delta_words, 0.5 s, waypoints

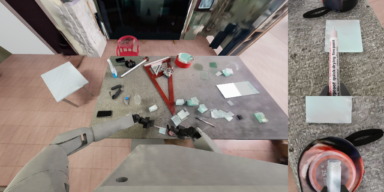R 285 811 60, -33 94 9, 28 0 96, 11. L 92 827 119, 79 57 -22, -27 0 -96, 10. Base. Camera 884, 0 88 47, 100 0 0

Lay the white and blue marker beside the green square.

R down 9 near 3 tipaway 0 close 11 L left 25 down 18 near 6 tipaway 0 close 10 B500500500
